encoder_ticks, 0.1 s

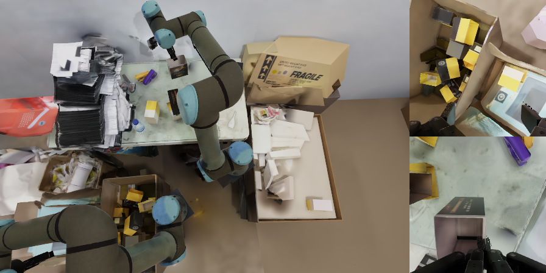R joints 78 -70 80 -98 -101 96, 623 -262 246, -7 -17 -98, 96 -29 -2, 2. L joints 153 -73 93 -100 -97 75, 152 738 166, 1 -22 -98, 18 96 -21, 87. Camera -110 84 1186, 27 -20 -94, -60 -80 0
2930,1250,2959,932,898,3136,2,3791,1223,3110,908,948,2899,87

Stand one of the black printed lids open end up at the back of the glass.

2832,1326,2971,824,886,3051,0,3791,1223,3110,908,948,2899,88
